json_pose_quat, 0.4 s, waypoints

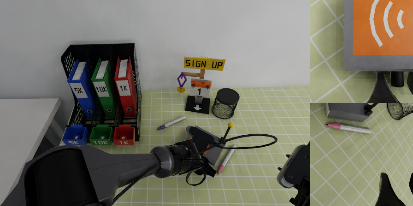R 194 -281 162, 64 4 -76, 63 -59 51, 32. L 270 -83 19, 34 -25 -91, -60 -80 0, 32. Camera 23 24 591, 67 4 -74, 0 -100 -5
{"right": {"position": [0.194, -0.281, 0.162], "rotation": [0.140, 0.833, 0.433, 0.314], "gripper": 0.032}, "left": {"position": [0.270, -0.083, 0.019], "rotation": [0.066, 0.927, -0.306, 0.205], "gripper": 0.032}}

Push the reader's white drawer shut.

{"right": {"position": [0.175, -0.281, 0.169], "rotation": [0.136, 0.835, 0.416, 0.334], "gripper": 0.072}, "left": {"position": [0.266, -0.077, 0.041], "rotation": [0.068, 0.927, -0.304, 0.210], "gripper": 0.031}}
